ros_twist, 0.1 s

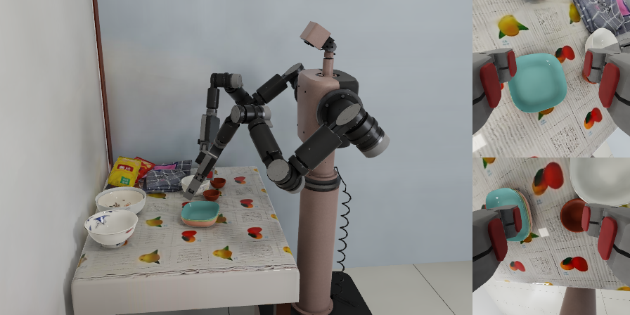R 465 -99 110, 13 34 -93, -34 -87 -36, 97. L 515 67 151, 35 -50 -80, -45 -83 33, 106. Camera 530 1712 862, -10 -93 -34, -99 11 0

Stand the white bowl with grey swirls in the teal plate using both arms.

right_twist: {linear: {x: 0.009, y: -0.257, z: 0.019}, angular: {x: 0.10, y: 0.00, z: -0.03}}
right_gripper: {position: 0.106}
left_twist: {linear: {x: 0.037, y: -0.264, z: -0.025}, angular: {x: -0.14, y: -0.40, z: -0.30}}
left_gripper: {position: 0.106}
